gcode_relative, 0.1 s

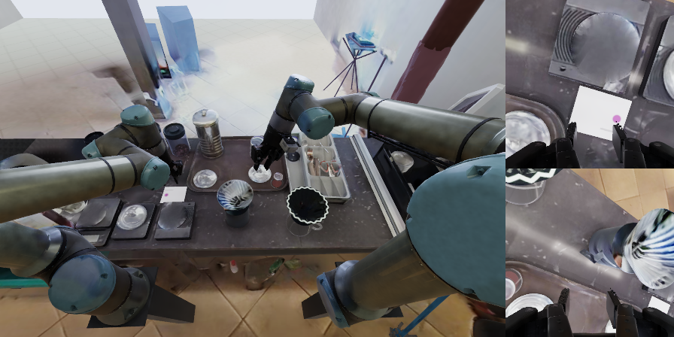R 370 -56 192, -17 32 -93, -38 85 36, 43. L 371 299 109, 0 0 -100, -26 97 0, 42. Camera -106 -4 772, 63 -3 -78, -3 -100 1

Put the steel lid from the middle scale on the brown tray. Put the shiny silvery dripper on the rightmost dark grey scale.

T1 G91 G1 X-14.4 Y3.1 Z10.4 A2.5 B0.9 C1.4 S43.7
T2 G91 G1 X-16.3 Y22.6 Z4.7 A0.0 B0.0 C0.0 S42.1
